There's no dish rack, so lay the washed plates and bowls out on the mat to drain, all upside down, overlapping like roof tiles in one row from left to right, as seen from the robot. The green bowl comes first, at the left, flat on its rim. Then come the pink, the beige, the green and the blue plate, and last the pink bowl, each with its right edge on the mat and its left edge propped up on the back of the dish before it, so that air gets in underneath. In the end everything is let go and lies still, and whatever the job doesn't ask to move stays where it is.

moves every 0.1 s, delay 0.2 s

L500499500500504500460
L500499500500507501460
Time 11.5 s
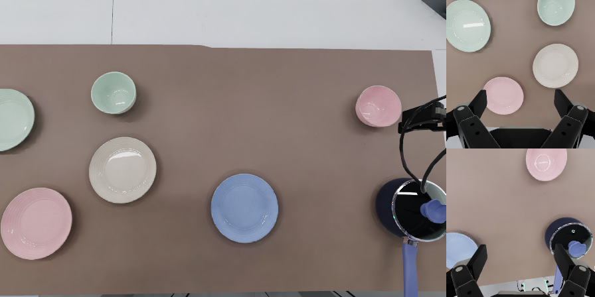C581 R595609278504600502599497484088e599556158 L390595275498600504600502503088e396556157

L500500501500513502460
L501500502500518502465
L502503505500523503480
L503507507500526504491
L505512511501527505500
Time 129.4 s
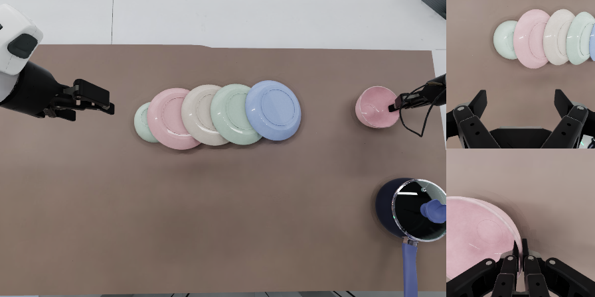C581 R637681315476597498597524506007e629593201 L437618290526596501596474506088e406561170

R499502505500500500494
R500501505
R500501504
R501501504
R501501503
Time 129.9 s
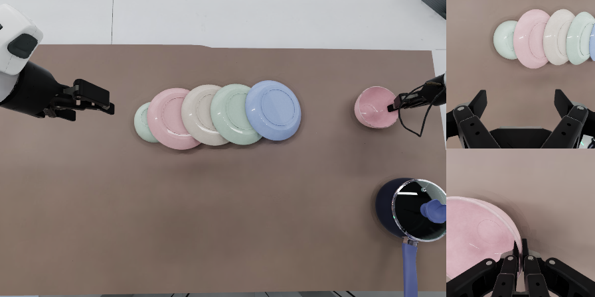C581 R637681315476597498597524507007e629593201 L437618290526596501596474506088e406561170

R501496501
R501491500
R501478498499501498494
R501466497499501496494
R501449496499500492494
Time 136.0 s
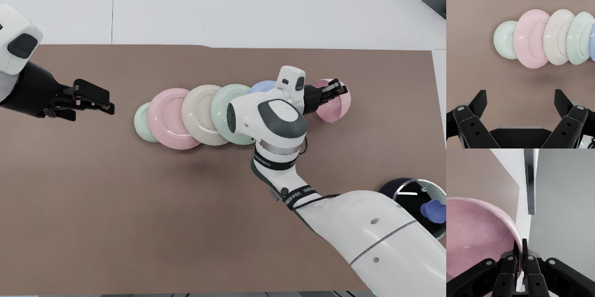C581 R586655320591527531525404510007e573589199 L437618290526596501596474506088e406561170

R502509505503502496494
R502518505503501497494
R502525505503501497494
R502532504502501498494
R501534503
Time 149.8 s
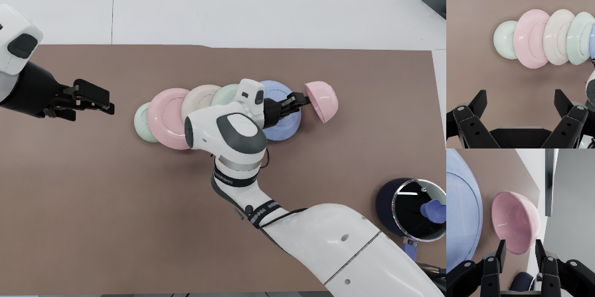C581 R559659311585541533538409516042e566591197 L437618290526597501596474506088e406561170

R501495498
R501496498
R500499499
hold
R500502500
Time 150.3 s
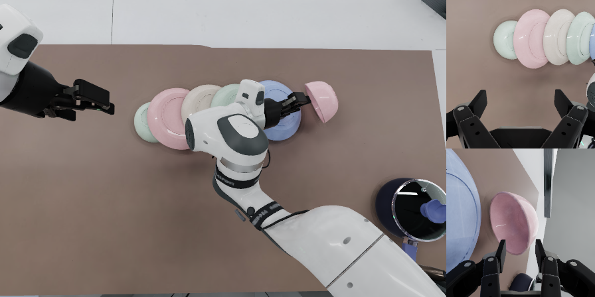C581 R559657311585540534537409515042e567590197 L437618290526597501596474506088e406561170

R500502500
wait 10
R505502502
R509502504
R517502507
R523502509
R527502510
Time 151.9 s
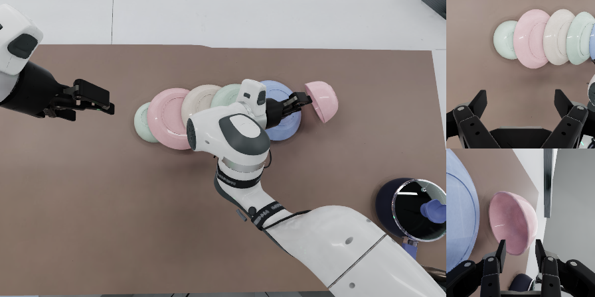C581 R560657312585541534538409515042e567590197 L437618290526597501596474506088e406561170

R528501510
R523501507
R519501505
R512503502
R507504501
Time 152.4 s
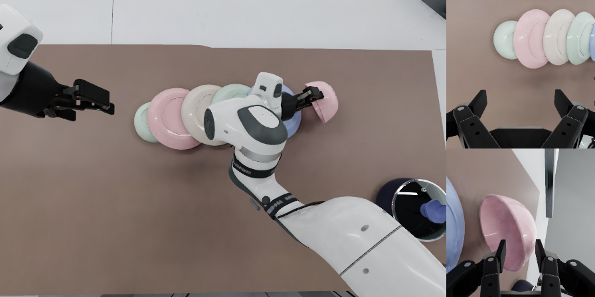C581 R569660316585542532539409514042e571590198 L437618290526597501596474506088e406561170

R503506499
R501510499
R497512497
R494513496
R490514494
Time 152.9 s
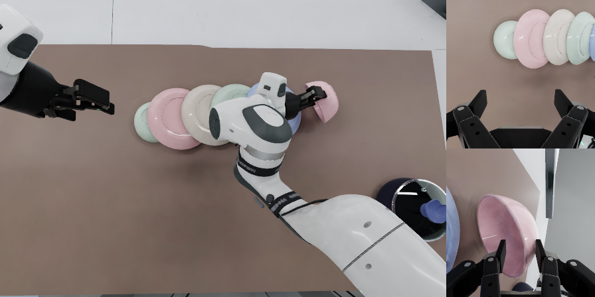C581 R572661317585541533539409515043e571590199 L437618290526597501596474506088e406561170

R487514493499499501500
R485513492498500502494
R484512491498500504494
R484511490497501505493
R485512490496501506500
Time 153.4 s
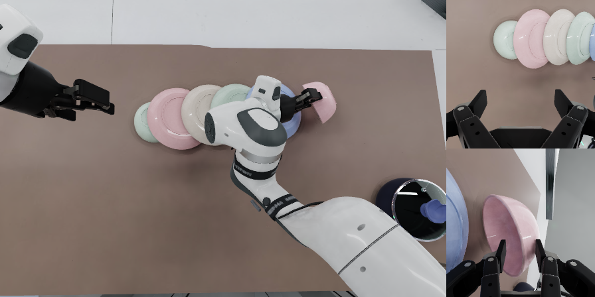C581 R568662316584541534538409515040e570590198 L437618290526597501596474506088e406561170

R487510490496502507500
R488508491496502508500
R495503495496501508500
R502498499496501509500
R503500499494501512511
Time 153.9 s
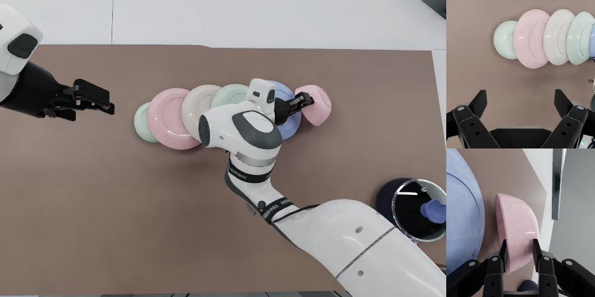C581 R564664314582546534542411517035e570589198 L437618290526597501596474506088e406561170

R502503498493501514511
R501506496491500515521
R500507495490499516511
R500508494490499516522
R500507494490499516512
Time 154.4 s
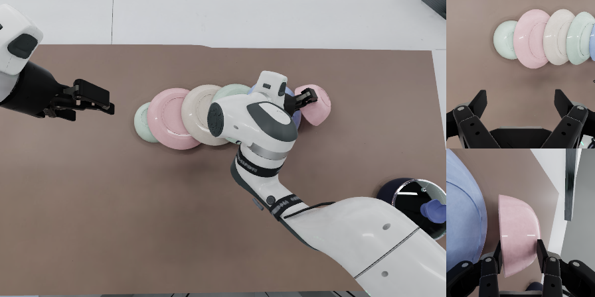C581 R565665315576558531554418519051e574587198 L437618290526597501596474506088e406561170

R502505493492499513522
R502503493492498511511
R497501491494498508518
R491499488495498505510
R485497486496498503509
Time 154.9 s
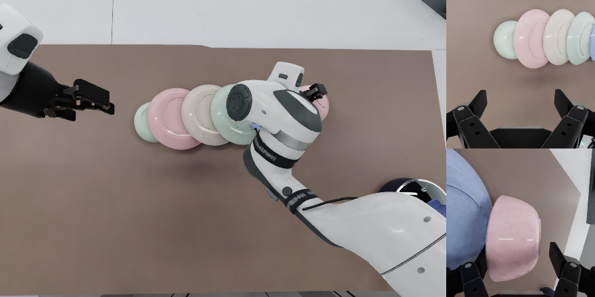C581 R567667316565571526567430524078e579585199 L437618290526597501596474506088e406561170

R481496484496498502500
R482492484496499501500
R483489484496500501500
R482481483495500504500
R479475482493500508500
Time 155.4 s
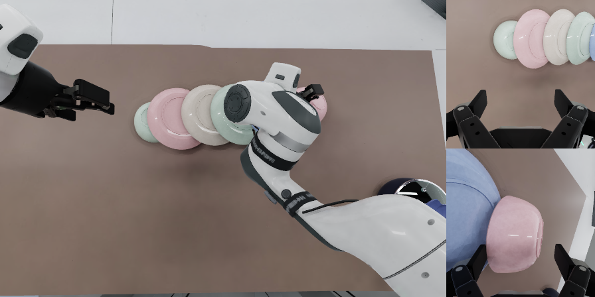C581 R562667315563573527569432526088e579584198 L437618290526597501596474506088e406561170

R480462484491500514500
R483451486489500518500
R489445490488499521500
R495443492487499523500
R497461494490498517500
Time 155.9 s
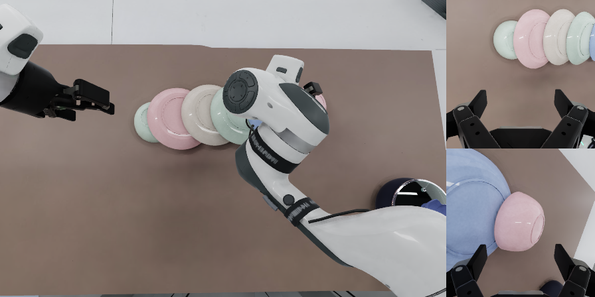C581 R555657311552582522577443528088e580581195 L437618290526597501596474506088e406561170

R497479495492498511500
R494495494494498505500
R492503493494498503500
R491503493495498502500
R492503494495498502500
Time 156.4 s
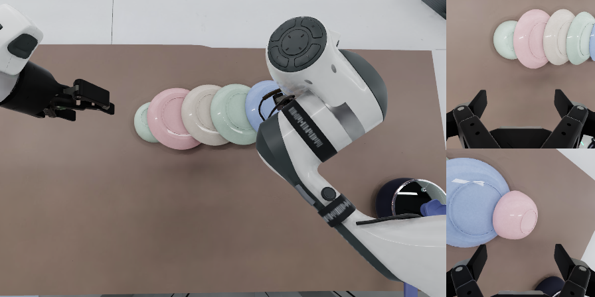C581 R556644311539591518585458531088e585577193 L437618290526597501596474506088e406561170

R494502496496499502500
R497501499498499502500
R499500502
R500500502
hold
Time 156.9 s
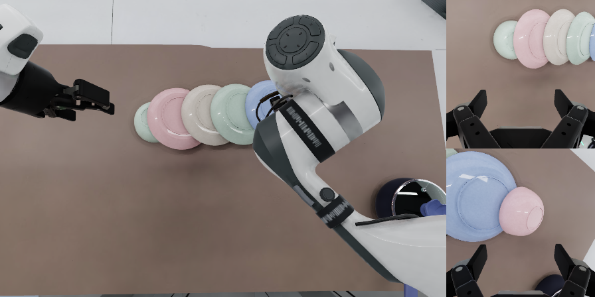C581 R554645309537592514585460534088e585577193 L437618290526597501596474506088e406561170

hold
hold
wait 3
R505495498499503501500
R509489496499506502500
R523487492499509503500
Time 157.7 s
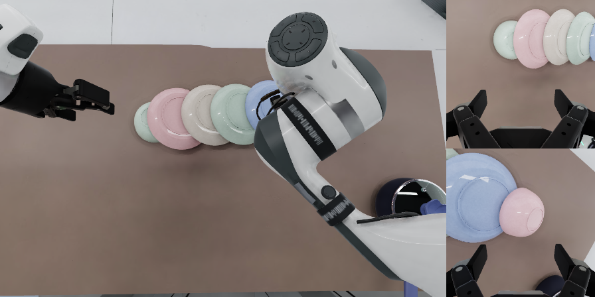C581 R554645309536592514586461534088e585578194 L437618290526597501596474506088e406561170

R535486490499511504500
R533489489500510503500
R539491485500509502500
R542494480500509501500
R543496478500509501500
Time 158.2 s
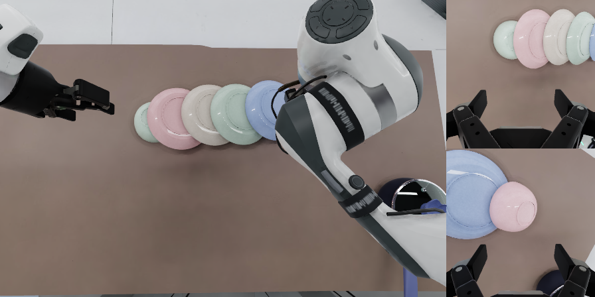C581 R562641309532594509590467527088e589576193 L437618290526597501596474506088e406561170

R544496478500509501500
R541496480501508501500
R536497481501507500500
R530498483502506500500
R525499484502505500500
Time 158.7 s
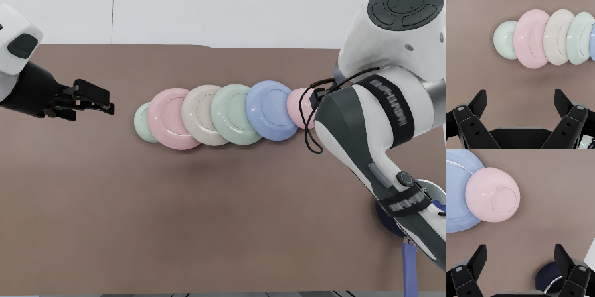C581 R576640305529596504594471518088e594572189 L437618290526597501596474506088e406561170

R519499486502504500500
R517497487502504500500
R515496488502505500500
R514495488502505500500
R514495488501506500500
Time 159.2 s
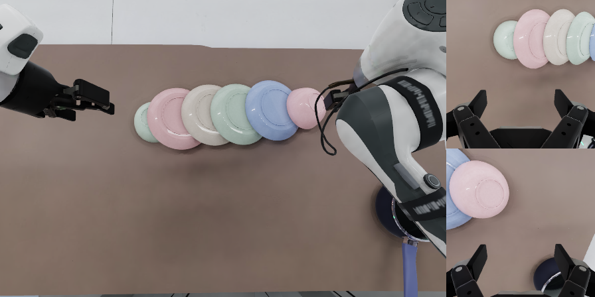C581 R583640303527596502595473514088e597570186 L437618290526597501596474506088e406561170

R514495488501506500500
R513495488501506500500
R511496488501505499500
R509497488501505499500
R507497488501504498500
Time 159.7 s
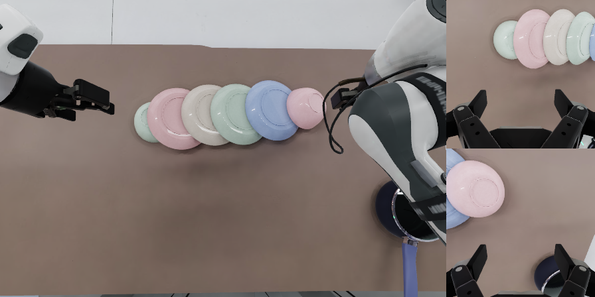C581 R586638302525597501596475510088e598569185 L437618290526597501596474506088e406561170

R506498488501504498500
R506498489501504498500
R506498489501503498500
R505499489501503498500
R503500491
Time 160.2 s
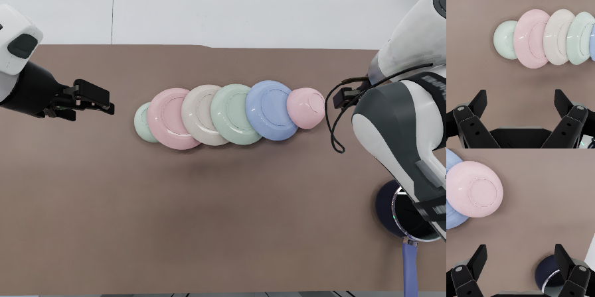C581 R586638302524597501597476508088e598568185 L437618290526597501596474506088e406561170

R501502495
R499503500
R498503503
R498502504
R499501504
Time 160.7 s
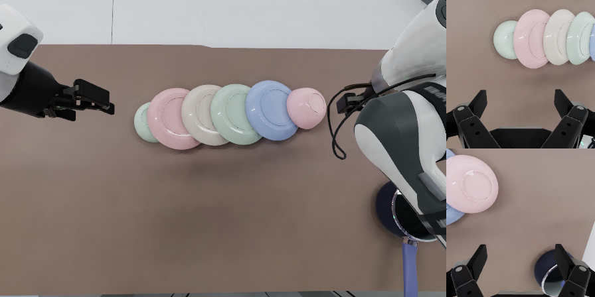C581 R588637299526596501596474506088e598566181 L437618290526597501596474506088e406561170

R499500504
R499500503
R499500503
R499500503
R499500503
R499500503
R499500503
R499500503
R499501503
R499501502
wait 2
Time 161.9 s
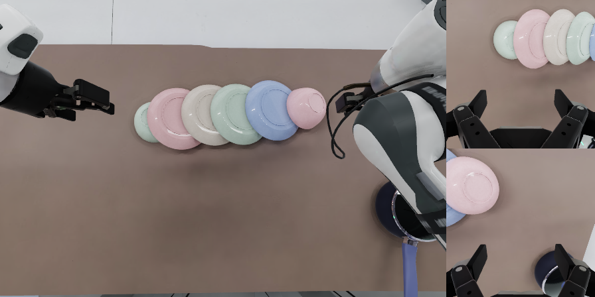C581 R587637299526597502596474506088e598566181 L437618290526597501596474506088e406561170

hold
hold
hold
hold
hold
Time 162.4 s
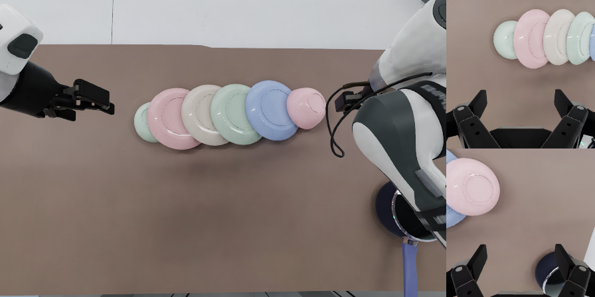C581 R587638300526597502596474506088e598567182 L437618290526597501596474506088e406561170

hold
hold
hold
hold
hold
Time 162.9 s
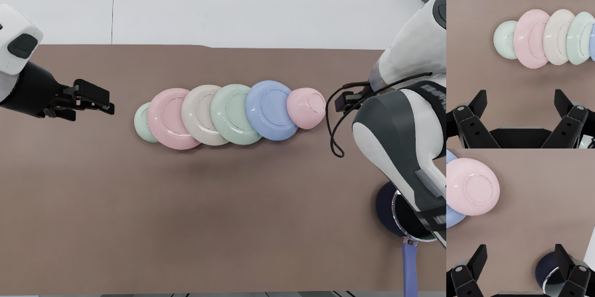C581 R587638300526597502596474506088e598567182 L437618290526597501596474506088e406561170

hold
hold
hold
hold
hold
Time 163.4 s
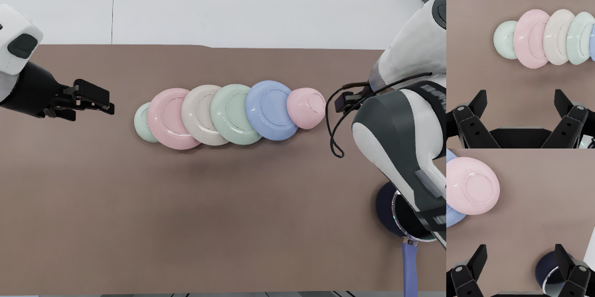C581 R587638300526597501596474506088e598567182 L437618290526597501596474506088e406561170

done
